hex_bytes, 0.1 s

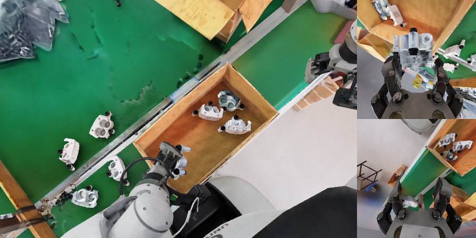R 366 665 253, -4 99 -16, -98 0 21, 89. L -43 723 56, 9 85 52, -57 47 -67, 79. Camera 958, 0 98 22, 100 0 0

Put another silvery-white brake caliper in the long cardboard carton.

80080080080080080043B7DB6FA88887380AA2DADB
